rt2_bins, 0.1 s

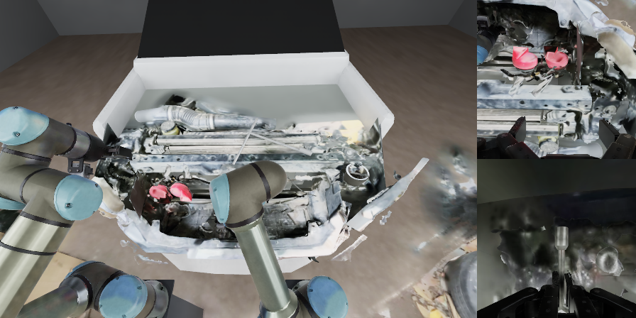R 374 28 88, -15 -10 -98, 8 99 -11, 9. L 375 365 711, 49 -1 -87, 0 100 -1, 88. Camera -71 -65 1217, 65 3 -76, 1 -100 -3

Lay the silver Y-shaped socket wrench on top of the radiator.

0 128 130 133 129 127 129 255 128 128 128 128 128 128 0
